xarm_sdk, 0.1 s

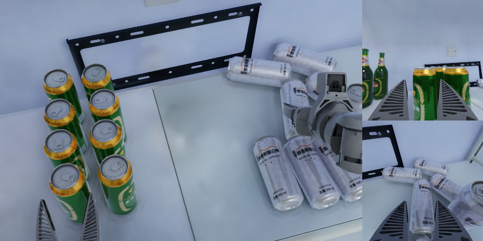R 603 -192 90, 71 4 -70, 5 -100 1, 71. L 303 279 125, 95 27 18, 28 -96 -3, 80. Camera 24 36 826, 57 6 -82, 10 -100 0
right.set_servo_cartesian([603.4, -191.9, 90.2, 179.6, -45.5, 3.4])
right.set_gripper_position(502)
left.set_servo_cartesian([303.4, 279.1, 124.7, -10.8, -79.6, -153.3])
left.set_gripper_position(564)

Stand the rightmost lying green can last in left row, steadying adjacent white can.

right.set_servo_cartesian([596.1, -193.2, 103.8, 179.6, -47.5, 2.9])
right.set_gripper_position(526)
left.set_servo_cartesian([290.4, 273.8, 131.2, -12.7, -80.5, -151.5])
left.set_gripper_position(598)
